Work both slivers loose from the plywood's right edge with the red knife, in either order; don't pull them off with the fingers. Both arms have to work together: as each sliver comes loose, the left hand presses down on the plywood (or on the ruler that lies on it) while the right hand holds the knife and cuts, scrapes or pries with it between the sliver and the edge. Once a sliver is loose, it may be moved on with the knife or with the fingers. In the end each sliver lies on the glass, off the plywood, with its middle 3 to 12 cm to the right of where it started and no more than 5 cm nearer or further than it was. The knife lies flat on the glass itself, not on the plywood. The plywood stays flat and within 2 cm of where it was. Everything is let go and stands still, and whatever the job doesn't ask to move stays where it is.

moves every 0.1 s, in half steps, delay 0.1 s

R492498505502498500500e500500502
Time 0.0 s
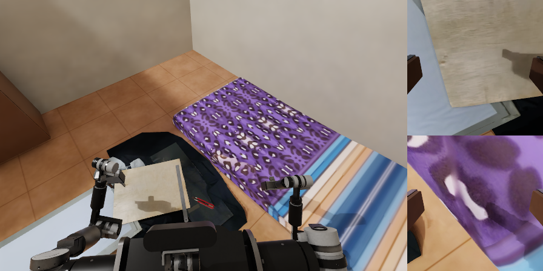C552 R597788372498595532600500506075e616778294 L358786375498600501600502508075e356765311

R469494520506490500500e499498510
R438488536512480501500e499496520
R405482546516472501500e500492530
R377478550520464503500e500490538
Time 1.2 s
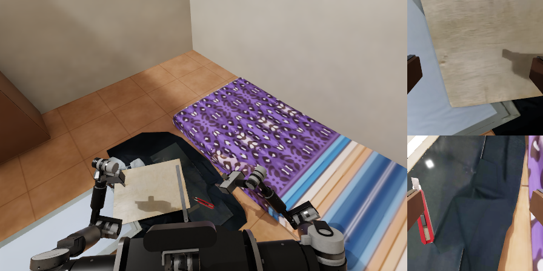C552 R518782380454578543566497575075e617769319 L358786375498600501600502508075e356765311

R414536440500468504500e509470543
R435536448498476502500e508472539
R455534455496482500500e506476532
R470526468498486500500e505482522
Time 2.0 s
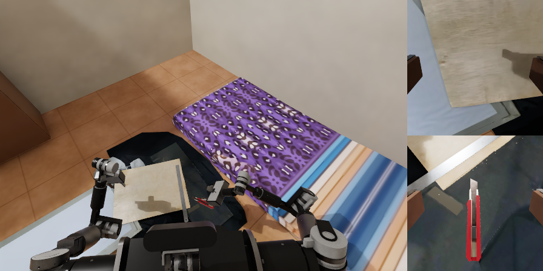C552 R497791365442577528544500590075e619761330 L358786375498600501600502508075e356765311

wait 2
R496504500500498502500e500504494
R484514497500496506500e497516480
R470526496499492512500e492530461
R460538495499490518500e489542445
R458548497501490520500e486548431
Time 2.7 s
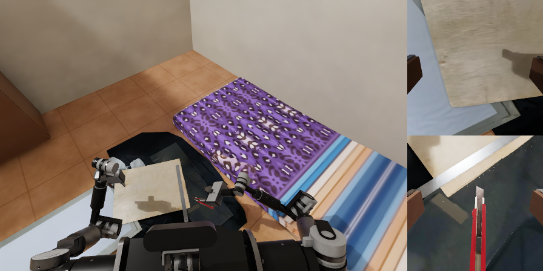C552 R492795364436572525539503592075e618765324 L358786375498600501600502508075e356765311

R462558502503494520500e483552419
R472570506505500520500e484550409
R485578509507504518500e484546405
R501584508507508514500e486538407
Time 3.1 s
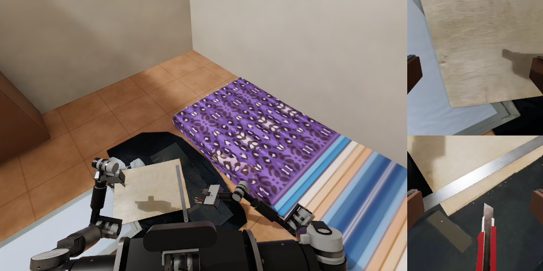C552 R485808366424560526535504593075e615775307 L358786375498600501600502508075e356765311

R514586505507510508500e487530413
R520582501508510504500e489522425
R518564497506510502500e492516443
R512540495502506500500e494508466
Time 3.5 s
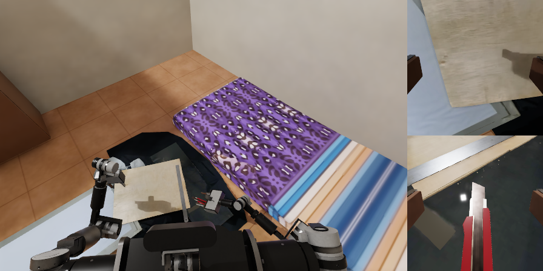C552 R487824368423553535542501591075e612781291 L358786375498600501600502508075e356765311

R506516496e497502488
hold
hold
hold
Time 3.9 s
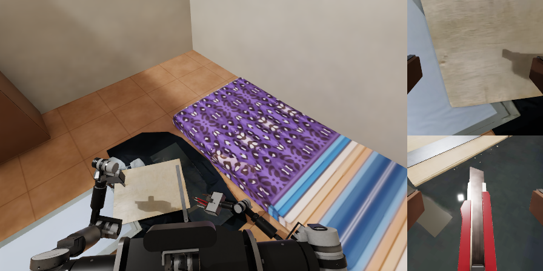C552 R488828367423553536543500590075e612782287 L358786375498600501600502508075e356765311

hold
R500506500500500500470
R500510500500500500470
R498510500500500500487
R498510502
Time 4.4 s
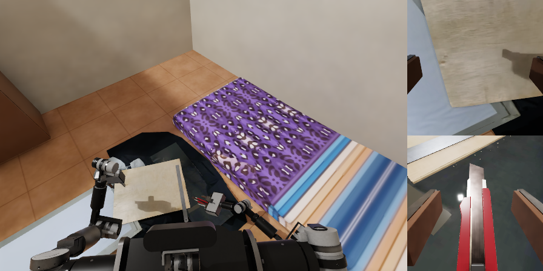C552 R488829367423553537543500590048e612782287 L358786375498600501600502508075e356765311

R500508500
R500508500
R500508500
R500506500
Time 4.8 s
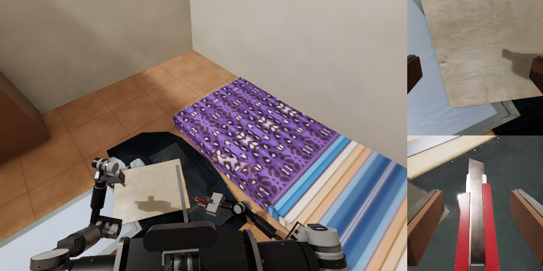C552 R488831368423553537543500590046e611782287 L358786375498600501600502508075e356765311

R500504500
R500504500
R500504500
R498506500
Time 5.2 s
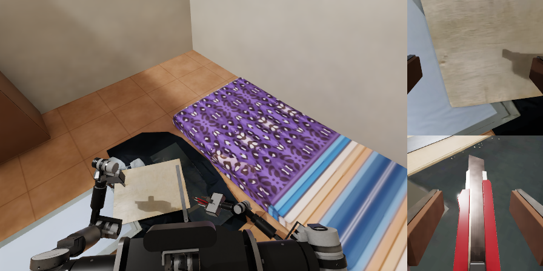C552 R488832368423553537543500590046e611782288 L358786375498600501600502508075e356765311

R498506500
hold
R500502500
R500504500
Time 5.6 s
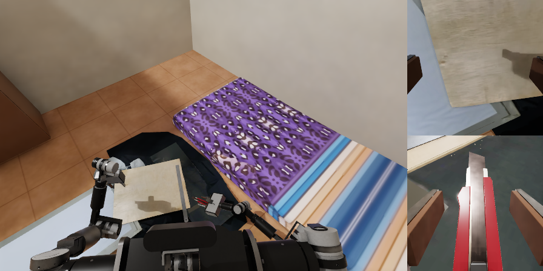C552 R488833367423553537543500590046e611782288 L358786375498600501600502508075e356765311

R500504500
R500504500
R500504500
R500504500
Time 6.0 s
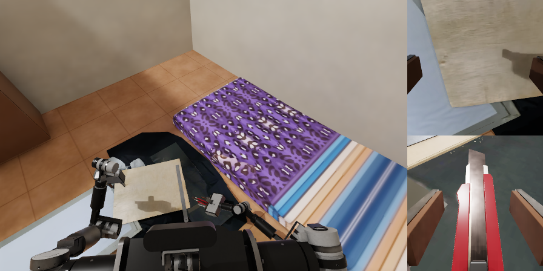C552 R488834367423553537543500590046e611782288 L358786375498600501600502508075e356765311

hold
R500502500500500500460
R500502500500500500460
R500502500500500500474
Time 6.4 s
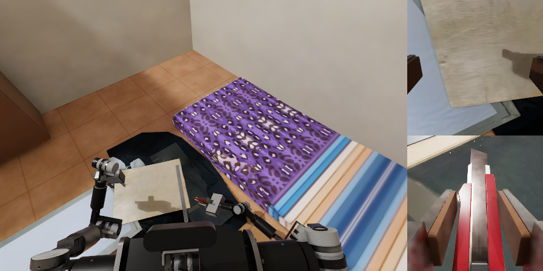C552 R488834368423553537543500590028e611782288 L358786375498600501600502508075e356765311

R500500500500500500474
R500500500500500500474
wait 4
R496468498500498500490e502500500
R496410498e502500496
R504400504e502500494
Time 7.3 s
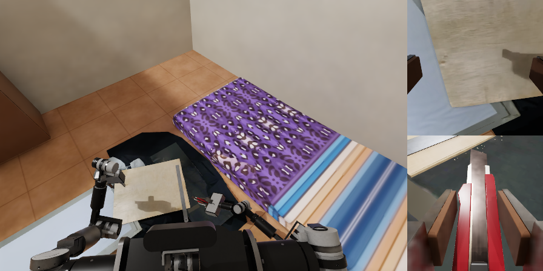C552 R488828367423553536542501591028e611782288 L358786375498600501600502508075e356765311

R506450506e502500498
R502490502
hold
hold
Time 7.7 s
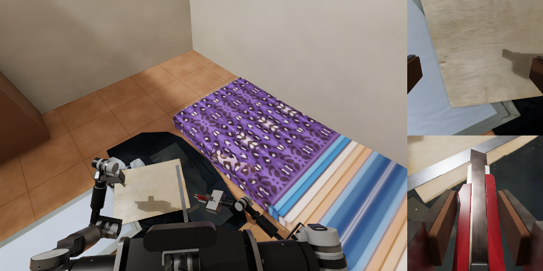C552 R488819368423553536543500591028e612782287 L358786375498600501600502508075e355765311

hold
L504502504e500500500
L513508515504502498500e496502498
L528516526508504495500e492504494
L544524535512506493500e489504491
L557532542515506489500e487506489
